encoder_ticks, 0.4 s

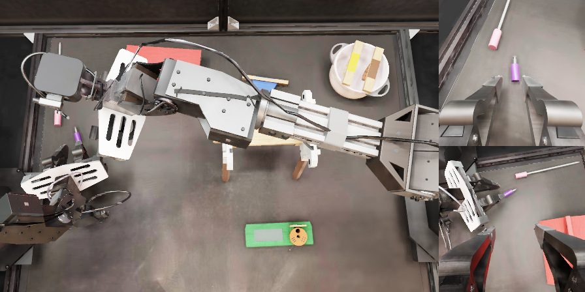R joints -14 42 -48 5 54 -9, 159 196 206, 8 65 -76, 99 -13 0, 46. L joints -3 4 61 54 61 28, 144 318 36, 68 22 -70, 30 -95 -2, 22. Camera 4 -1 705, 20 1 -98, -1 -100 -1
1886,2529,1501,2101,2668,1948,46,2008,2093,2746,2660,2739,2369,22

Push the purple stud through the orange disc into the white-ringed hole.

1886,2531,1501,2100,2668,1950,47,2049,2122,2734,2684,2720,2348,22
